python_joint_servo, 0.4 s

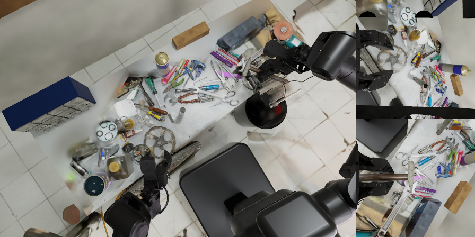R joints -78 -67 60 -105 -67 89 23, 473 -345 200, 19 16 -97, 62 -78 -1, 21. L joints -53 91 -43 -136 128 55 41, 379 240 220, 46 -21 -86, -41 -91 0, 58. Camera 397 134 1110, 8 -5 -100, -49 -87 0
right.servo_j([-1.354, -1.176, 1.048, -1.830, -1.177, 1.562, 0.402])
right.gripper.move(0.021)
left.servo_j([-0.923, 1.590, -0.759, -2.372, 2.231, 0.954, 0.712])
left.gripper.move(0.058)

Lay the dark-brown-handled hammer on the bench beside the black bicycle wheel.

right.servo_j([-1.385, -1.078, 1.081, -1.883, -1.208, 1.559, 0.371])
right.gripper.move(0.004)
